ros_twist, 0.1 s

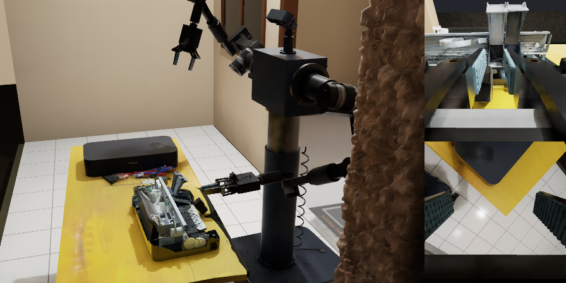R 307 -500 436, 29 0 -96, 59 -79 18, 84. L 415 164 88, 100 -4 -5, -4 -100 -1, 21. Camera 950 1675 873, -32 -88 -34, -94 35 0

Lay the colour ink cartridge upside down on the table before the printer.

right_twist: {linear: {x: 0.000, y: 0.000, z: 0.000}, angular: {x: 0.00, y: 0.00, z: 0.00}}
right_gripper: {position: 0.084}
left_twist: {linear: {x: -0.025, y: 0.032, z: -0.028}, angular: {x: 0.02, y: 0.15, z: -0.08}}
left_gripper: {position: 0.038}
